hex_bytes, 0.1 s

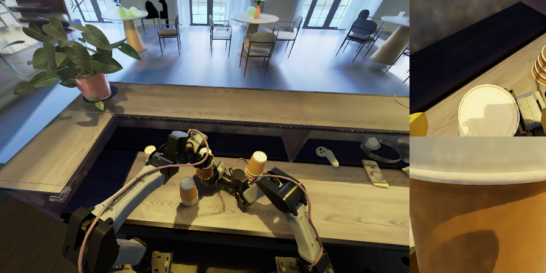R 13 742 464, -85 3 53, 53 -2 85, 81. L -9 573 456, 56 51 65, 77 -2 -64, 83. Camera 811, 0 73 69, 100 -1 0

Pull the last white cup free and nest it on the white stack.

7FB7FF7FF7FF7F47FC2F079E7FE8017D28018221D9
